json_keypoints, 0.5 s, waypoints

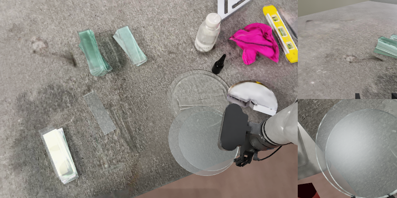R 264 -264 13, 0 -1 -100, 96 -28 1, 61. L 335 413 133, 75 -31 -58, -39 -92 -1, 62. Camera 148 -2 705, 36 -1 -93, 0 -100 1
{"right": {"points": [264.0, -262.6, 132.8, 225.7, -252.0, 12.6, 303.2, -275.0, 13.0]}, "left": {"points": [244.9, 450.1, 202.8, 319.3, 375.4, 132.2, 351.0, 451.0, 133.3]}}

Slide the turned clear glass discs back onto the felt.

{"right": {"points": [278.4, -215.2, 132.9, 240.0, -203.9, 12.7, 318.1, -226.8, 13.1]}}
